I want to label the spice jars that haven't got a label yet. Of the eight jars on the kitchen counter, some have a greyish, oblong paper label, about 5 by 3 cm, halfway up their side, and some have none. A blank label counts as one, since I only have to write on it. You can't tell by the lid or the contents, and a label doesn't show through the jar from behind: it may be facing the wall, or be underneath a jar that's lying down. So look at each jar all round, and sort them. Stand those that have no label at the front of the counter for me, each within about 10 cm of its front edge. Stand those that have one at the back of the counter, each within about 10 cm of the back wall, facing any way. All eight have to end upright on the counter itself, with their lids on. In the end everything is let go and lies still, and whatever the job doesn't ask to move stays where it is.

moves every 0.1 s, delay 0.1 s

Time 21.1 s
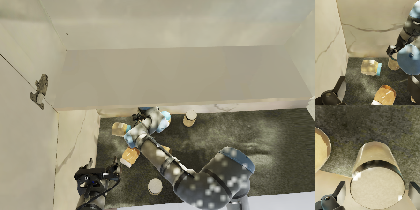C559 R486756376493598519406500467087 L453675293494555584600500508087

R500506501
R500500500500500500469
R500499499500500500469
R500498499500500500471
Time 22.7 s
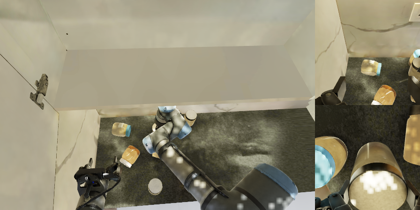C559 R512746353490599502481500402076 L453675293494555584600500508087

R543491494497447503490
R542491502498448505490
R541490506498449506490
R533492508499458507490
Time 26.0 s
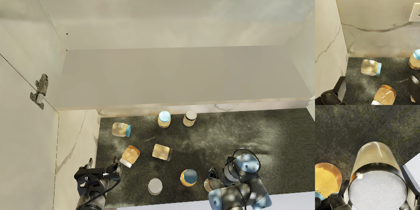C559 R587754275486598485575500434076 L453675293494555584600500508087

R500510500
R500506500
R500503500499500500514
R500503500499500500512
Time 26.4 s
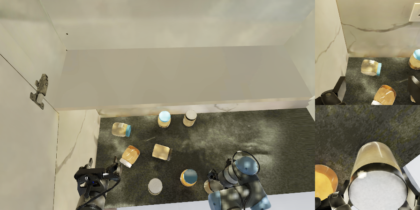C559 R588757275486598485575500434076 L453675293494555584600500508087

R500502500499500500512
R500500500500500500505
hold
hold
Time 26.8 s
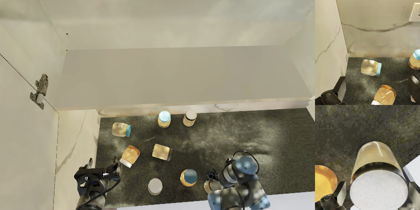C559 R588757275486598485575500434087 L453675293494555584600500508087

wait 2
R498486504499498500500
R496472508498496500500
R472467519495485502500
R451474525492477503500
R433481530489470505500
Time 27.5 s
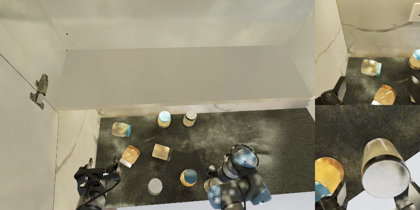C559 R582749278487597479582498443087 L453675293494555584600500508087

R433483530488470505500
R442487525489474506500
R453490520491480505500
R475495510495490504500
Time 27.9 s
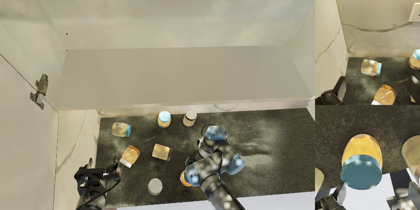C559 R558743289492591460597499477087 L453675293494555584600500508087

R489498505498496501500
hold
hold
hold
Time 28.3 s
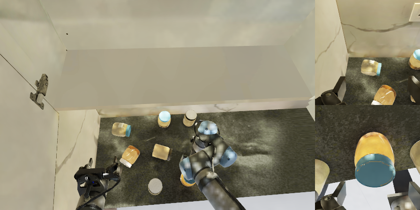C559 R555743291492591459598500481087 L453675293494555584600500508087

hold
R499513495
R498526489
R497534485
R497531486500500501500
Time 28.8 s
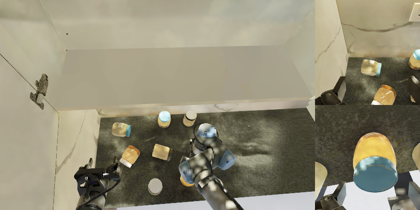C559 R555748288492591459598500481087 L453675293494555584600500508087

R498523490
R498517492
R499509496
R499505497
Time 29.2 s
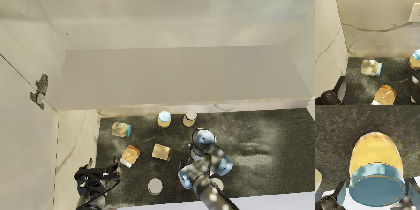C559 R554756285492591459598500481087 L453675293494555584600500508087

R500500500500500500469
R500498501500500500469
R500498501500500500471
R500499501500500500479
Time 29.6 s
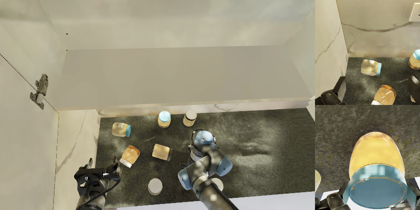C559 R554757284492591458598500481078 L453675293494555584600500508087

R500489501500500500479
R500478502500500500479
R497465517
R494461531
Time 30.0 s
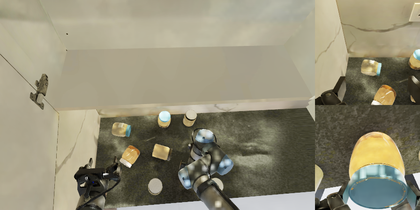C559 R554750286492590458598500481078 L453675293494555584600500508087

R489464550
R488471557
R486479565
R486483566
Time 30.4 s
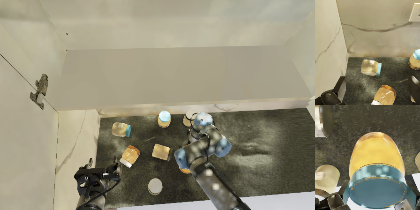C559 R550738306492591458598500481078 L453675293494555584600500508087

R484490567
R482493566
R479502564
R477509561
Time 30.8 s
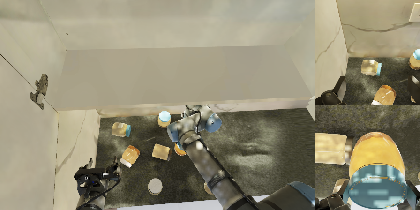C559 R544736327492591458598500481078 L453675293494555584600500508087

R480516548
R483517536
R491511517
R495505508
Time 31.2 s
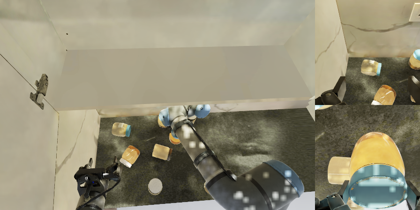C559 R537741344492591458598500481078 L453675293494555584600500508087

hold
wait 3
R500494485
R501488470
R502479447
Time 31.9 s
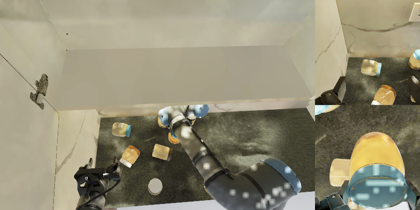C559 R537740340492590458598500481078 L453675293494555584600500508087

R502476436
R502479425
R502484424
R502497422
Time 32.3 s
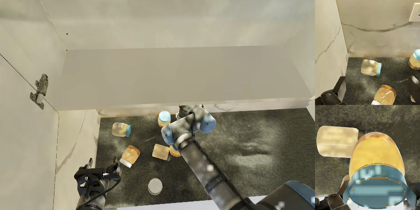C559 R537733315492590458598500481078 L453675293494555584600500508087

R502506423
R502522426
R502531430
R502539436
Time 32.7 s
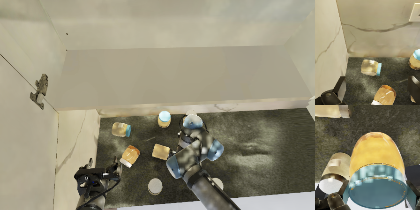C559 R537737291492591458598500481078 L453675293494555584600500508087

R502540441
R502535459
R502531472
R501522489
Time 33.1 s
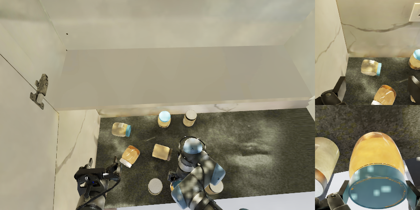C559 R538752271492591459598500481078 L453675293494555584600500508087

R500518494
R500510500
R500506499
R501503499500500500514
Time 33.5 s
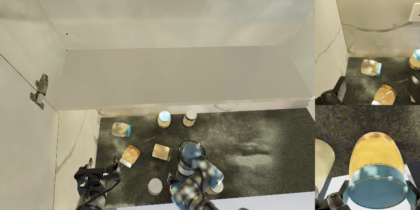C559 R538756270492591459598500481078 L453675293494555584600500508087

R501503499500500500510
R501502499500500499510
hold
hold
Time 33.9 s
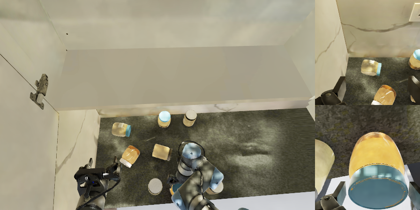C559 R538757269492591459598500481087 L453675293494555584600500508087

hold
hold
R498487506502502499500
R495474512503503498500
R471469513511513494500
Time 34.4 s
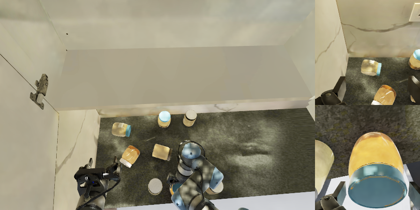C559 R537753271493592460598499479087 L453675293494555584600500508087

R451475509517521490500
R435481504523529488500
R436483504523529489500
R444487502520526493500
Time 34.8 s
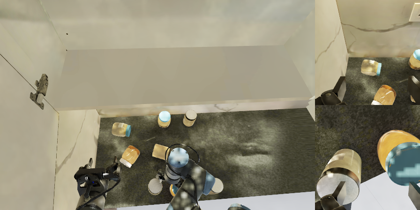C559 R518745274498599485586495450087 L453675293494555584600500508087

R454489502517521496500
R476495501509511498500
R489497501504504499500
hold
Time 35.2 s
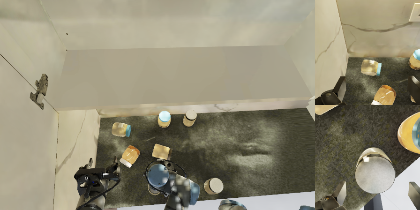C559 R506743274500600500576500434087 L453675293494555584600500508087

hold
hold
R500514500
R500527500
R500537500
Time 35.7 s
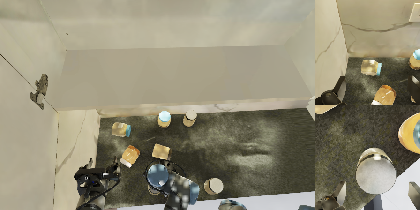C559 R506747275500600500576500435087 L453675293494555584600500508087

R500534500
R501527500
R501520499
R501510500
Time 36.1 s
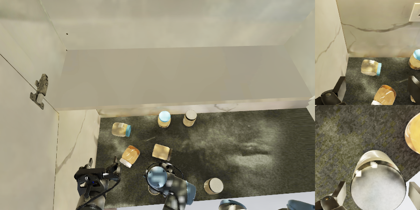C559 R506756275500600500576500435087 L453675293494555584600500508087

R500505500
R500500500500500501469
R500499500500500501469
R501499499500500500471
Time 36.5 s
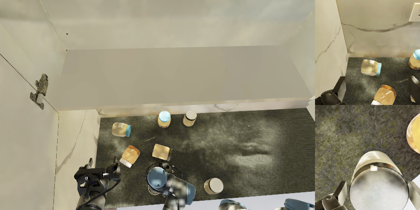C559 R506758275500600500576500434081 L453675293494555584600500508087

R501499499500500500481
R501489501500501500481
R501478502500501500481
R511466514500510500490
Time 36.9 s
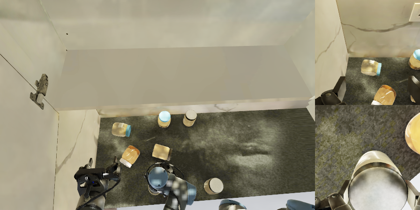C559 R506755275500600500575500434076 L453675293494555584600500508087

R520462525500518500490
R531464539500528500490
R535469544500531500490
R539475548500535500490
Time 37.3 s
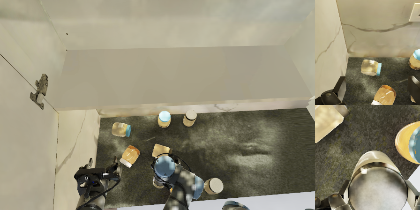C559 R516742286500600500553500415076 L453675293494555584600500508087

R539477549501535500490
R539480550500535500490
R540482550500535500490
R541484551500534500490
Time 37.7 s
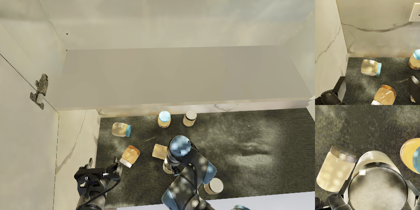C559 R529735302500600500516500401076 L453675293494555584600500508087

R542486551500533500490
R542487552500530500490
R541489551500529500490
R533491542500522500490
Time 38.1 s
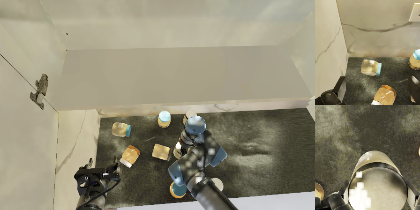C559 R544730321500600500476500403076 L453675293494555584600500508087

R527494534500517500490
R515497518500508500490
R506499507500504500490
hold
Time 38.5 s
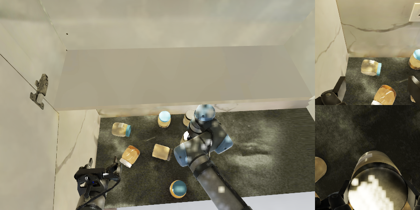C559 R553728331500600500458500409076 L453675293494555584600500508087

hold
hold
hold
R512507505500504500490
R524513510500508500490
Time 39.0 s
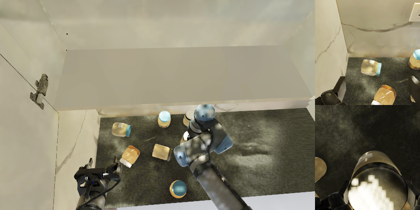C559 R553728331500600500457500410076 L453675293494555584600500508087

R542522521500514500490
R549526528500517500490
R553529539500519500490
R550526547500518500490
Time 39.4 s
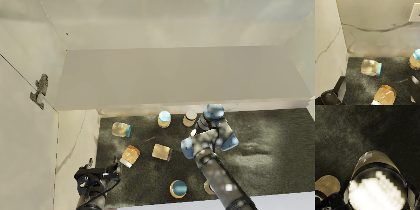C559 R570737340500600500440500420076 L453675293494555584600500508087

R544524555500516500490
R540522559500514500490
R534520563500513500490
R532520564500512500490
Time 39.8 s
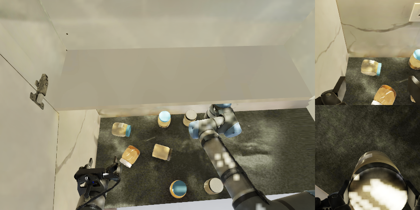C559 R585745361500600500426500433076 L453675293494555584600500508087

R528520560500511500490
R526521555500510500490
R519521539500507500490
R513521526500505500490
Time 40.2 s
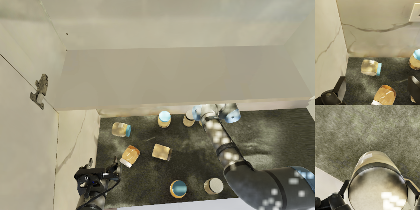C559 R594752381500600500418500443076 L453675293494555584600500508087

R506518510
R503515506
R501510501
R501507500
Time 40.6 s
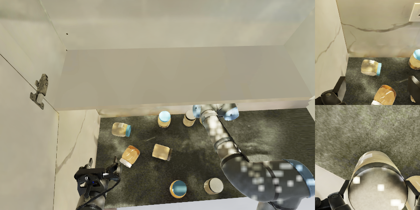C559 R596757384500600500417500444076 L453675293494555584600500508087

R501504500500500500514
R501504500500500500512
R501503500500500500512
R501502500500500500505
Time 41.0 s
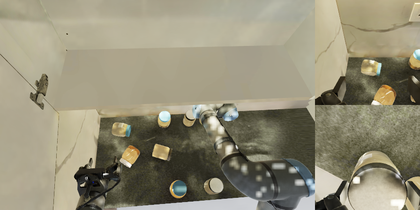C559 R596758384500600500417500444087 L453675293494555584600500508087

R501502500
hold
hold
hold
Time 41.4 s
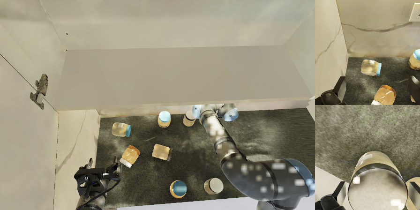C559 R596758384500600500417500444087 L453675293494555584600500508087

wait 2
R499486499
R498472497500499501500
R482468480501494507500
R466475463502489512500
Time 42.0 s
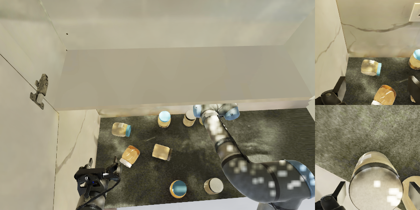C559 R595754382499600500418499443087 L453675293494555584600500508087

R454489448503485516500
R452494447504485516500
R451501446504485517500
R451502446505485517500
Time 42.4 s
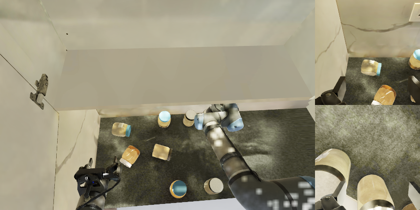C559 R577750362477597502432485428087 L453675293494555584600500508087

R452505446506485517500
R452506446507485517500
R452507447508486517500
R452508447508486517500
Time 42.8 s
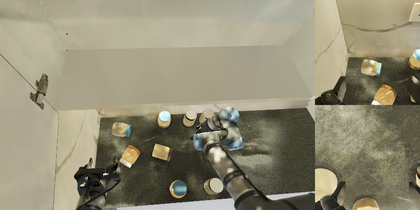C559 R562752345459591503448479417087 L453675293494555584600500508087

R453508447509487516500
R453509447509487516500
R461507456509490513500
R469505464507492511500
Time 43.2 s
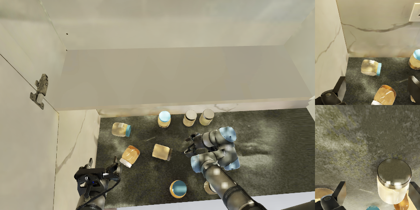C559 R545756326441580504467480408087 L453675293494555584600500508087

R483502482504496506500
R492500492501498503500
hold
hold
